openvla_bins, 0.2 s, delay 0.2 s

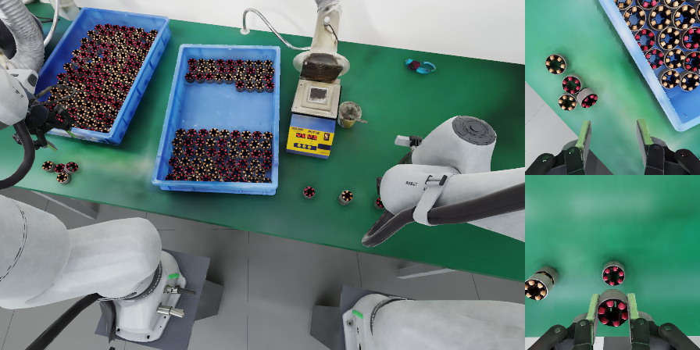R 355 61 786, 1 40 92, 98 16 -8, 34. L -576 -100 816, -2 39 92, 68 -67 29, 55. Camera 831, 0 -40 -91

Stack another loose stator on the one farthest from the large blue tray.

128 128 128 128 128 128 0 112 137 135 127 126 122 155
